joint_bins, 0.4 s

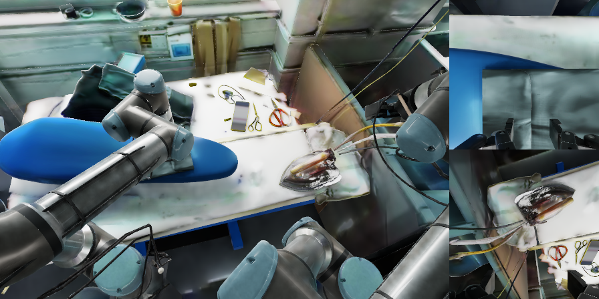R joints 45 -127 111 -96 -70 -41, 377 -367 415, 48 0 -88, 0 100 0, 88. L joints 63 -102 123 -111 -90 -44, 397 251 176, -1 0 -100, -30 95 0, 47. Camera -126 40 972, 56 2 -83, 5 -100 1

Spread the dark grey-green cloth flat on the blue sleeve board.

128 128 128 128 128 128 255 129 130 128 126 127 129 115
